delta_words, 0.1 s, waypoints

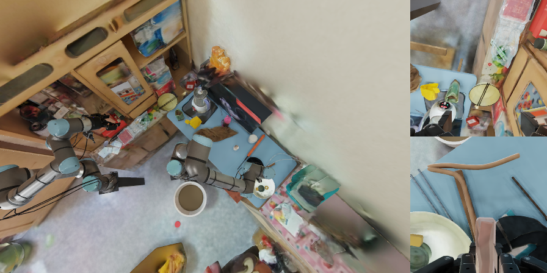R 407 1304 44, 3 100 3, -17 -2 99, 25. L -571 926 359, 31 84 44, -82 0 57, 87. Camera 1425, 0 96 26, 100 0 0

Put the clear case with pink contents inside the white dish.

R right 70 down 10 near 60 cw 2 close 25 L up 1 tipaway 0 open 1
